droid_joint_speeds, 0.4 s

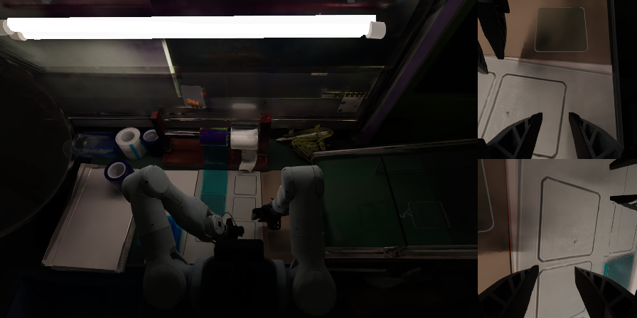R joints -149 94 88 -109 -1 -10 -36, 331 -64 62, -3 51 -86, -5 86 51, 39. L joints 154 70 -114 -131 -89 2 15, 228 10 73, 5 -48 -87, -100 -10 -1, 29. Camera -100 -18 1278, 53 3 -85, 3 -100 -2

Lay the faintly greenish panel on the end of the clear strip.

[0.15, 0.06, -0.38, -0.54, -0.23, 0.43, 0.15, 0.50, 0.40, 0.21, -0.27, 0.25, -0.02, -0.15, 0.19, 0.62]
